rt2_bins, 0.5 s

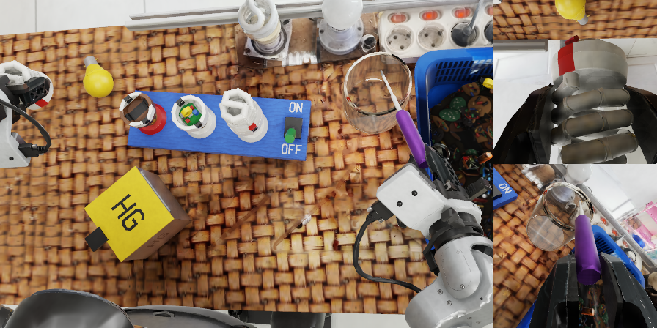R 250 -295 215, 81 21 -55, 52 -68 51, 17. L 352 242 220, 56 5 -83, -5 100 3, 52. Camera 145 -202 853, 15 19 -97, 4 -98 -18

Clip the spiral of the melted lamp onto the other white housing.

0 128 129 128 129 127 129 246 128 128 128 128 128 128 126
